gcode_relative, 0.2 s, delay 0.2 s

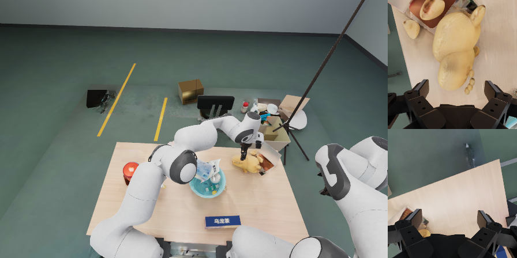R 270 -566 310, 0 0 -100, -95 32 0, 85. L 521 -282 130, -8 -6 -100, -98 19 7, 85. Camera -44 24 1064, 63 1 -78, 4 -100 2

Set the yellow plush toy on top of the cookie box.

T2 G91 G1 X-0.1 Y0.1 Z-1.0 A0.0 B0.0 C0.0 S85.0
